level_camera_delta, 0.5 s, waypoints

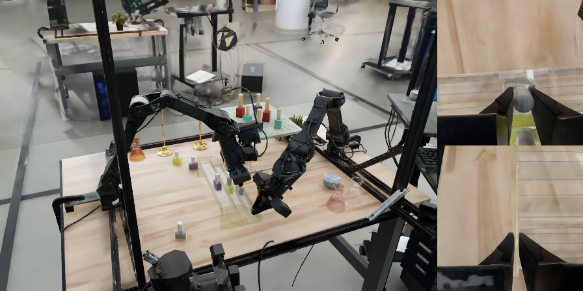R 114 736 918, -67 72 -20, -28 0 96, 4. L 70 717 1047, 26 96 6, 23 -1 -97, 15. Camera 789, 0 48 88, 100 0 0

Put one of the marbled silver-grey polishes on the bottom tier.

R500500500499500500496 L500516500499500500485
